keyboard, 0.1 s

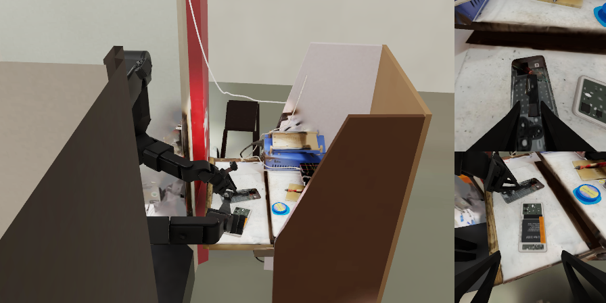R 6 1196 1307, 23 64 73, 95 1 -31, 90. L 29 1255 1551, 73 68 8, 11 1 -99, 29. Camera 1285, 0 56 83, 100 0 0

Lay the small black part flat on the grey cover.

L> a5 r13 s1 k1 q1 z42
